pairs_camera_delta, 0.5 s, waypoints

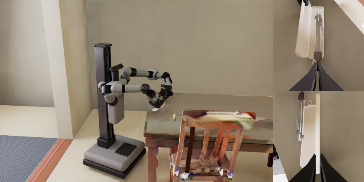R 173 128 1936, 22 49 84, 76 45 -46, 7. L 231 77 2059, -41 86 -30, -81 -19 56, 3. Base. Camera 1565, 0 -94 -34

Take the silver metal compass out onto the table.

R: position x=-6 y=-3 z=+4 rotation rx=-5.7 ry=+2.7 rz=-6.6 grip=-5 | L: position x=+38 y=-17 z=+51 rotation rx=+0.0 ry=-0.1 rz=+0.5 grip=-3 | base forward=+0 left=+0 turn_left=+0.0
